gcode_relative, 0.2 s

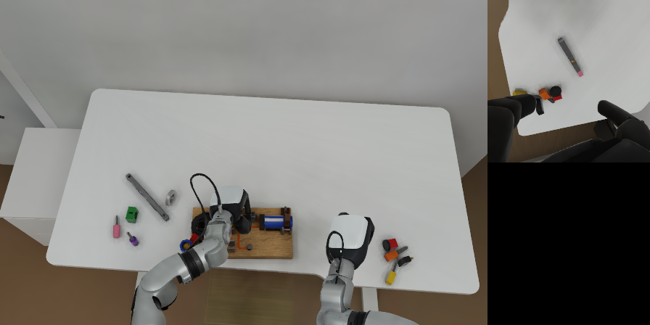R 311 -292 172, 30 -40 -86, 95 9 29, 66, tips -9 69 197, -14 154 200, -17 98 120, -37 101 116, -58 103 121. L 410 -44 55, 5 -36 -93, 100 1 5, 0, tips -6 97 190, -6 112 193, 5 92 124, 26 97 121, 46 101 126. Camera -3 -30 1193, 45 0 -89, 0 -100 0

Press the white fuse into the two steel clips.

T1 G91 G1 X0.0 Y0.0 Z0.0 A0.0 B0.0 C0.0 S72.1
T2 G91 G1 X-0.2 Y5.6 Z-4.3 A0.7 B0.6 C0.7 S0.0
